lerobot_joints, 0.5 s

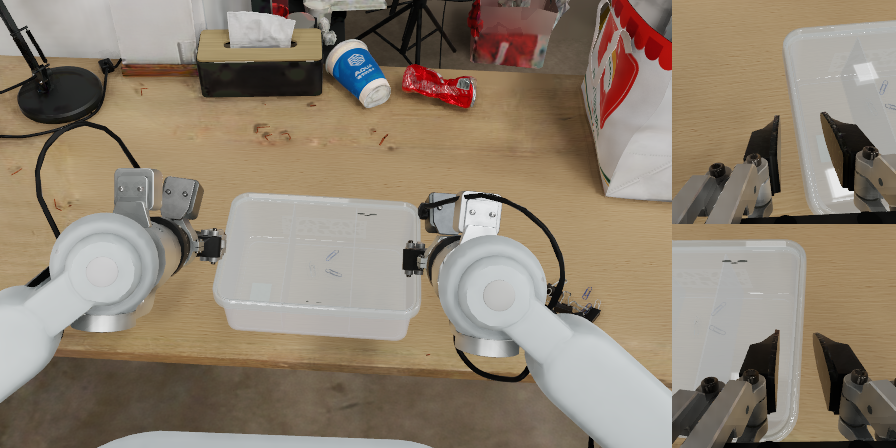R joints -12 53 -17 112 115 -38 79, 596 -120 140, 69 9 -72, 5 -100 -8, 25. L joints 8 -42 20 -111 -115 40 -65, 606 162 139, 68 -13 -72, -11 -99 8, 27. Camera 8 -15 865, 66 1 -75, 4 -100 1
{"right_j1.pos": -11.7, "right_j2.pos": 52.5, "right_j3.pos": -17.0, "right_j4.pos": 111.9, "right_j5.pos": 114.9, "right_j6.pos": -38.1, "right_j7.pos": 78.9, "right_grip.pos": 25, "left_j1.pos": 8.1, "left_j2.pos": -42.2, "left_j3.pos": 20.2, "left_j4.pos": -110.9, "left_j5.pos": -114.6, "left_j6.pos": 39.9, "left_j7.pos": -65.2, "left_grip.pos": 26}

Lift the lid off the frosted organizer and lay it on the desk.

{"right_j1.pos": -5.9, "right_j2.pos": 50.9, "right_j3.pos": -22.9, "right_j4.pos": 109.4, "right_j5.pos": 118.4, "right_j6.pos": -34.9, "right_j7.pos": 77.4, "right_grip.pos": 25, "left_j1.pos": 1.6, "left_j2.pos": -41.5, "left_j3.pos": 26.5, "left_j4.pos": -108.0, "left_j5.pos": -118.6, "left_j6.pos": 38.6, "left_j7.pos": -64.0, "left_grip.pos": 25}
